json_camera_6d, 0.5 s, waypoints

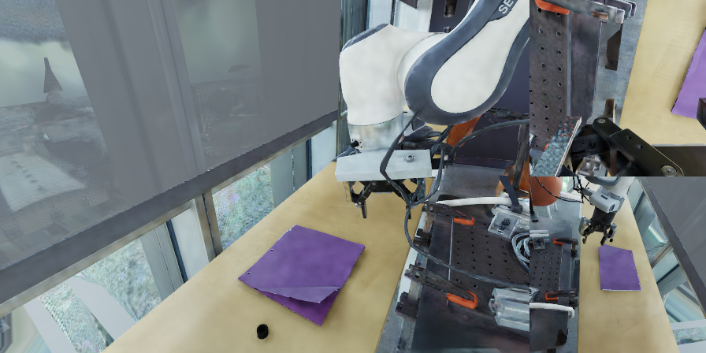R 252 80 533, 29 85 43, -87 6 48, 77. Camera 517, -9 -91 -40
{"arm": {"position": [0.252, 0.080, 0.533], "rotation": [-0.389, 0.518, -0.762, -0.874, 0.056, 0.483], "gripper": 0.077}}

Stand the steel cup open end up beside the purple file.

{"arm": {"position": [0.447, 0.008, 0.559], "rotation": [-0.380, 0.627, -0.680, -0.836, 0.081, 0.543], "gripper": 0.078}}
